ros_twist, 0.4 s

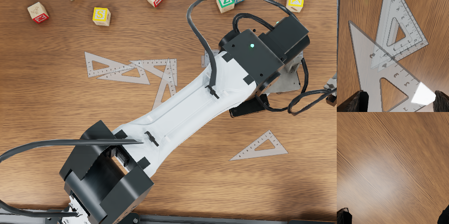R 227 -265 139, 1 -1 -100, 80 -60 1, 73. L 278 -51 91, 1 -2 -100, -97 -26 -1, 54. Camera 139 2 851, 13 11 -99, 3 -99 -11

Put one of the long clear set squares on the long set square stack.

right_twist: {linear: {x: -0.001, y: -0.003, z: -0.001}, angular: {x: 0.01, y: 0.00, z: -0.01}}
right_gripper: {position: 0.074}
left_twist: {linear: {x: 0.001, y: -0.040, z: -0.002}, angular: {x: 0.00, y: -0.01, z: -0.22}}
left_gripper: {position: 0.050}
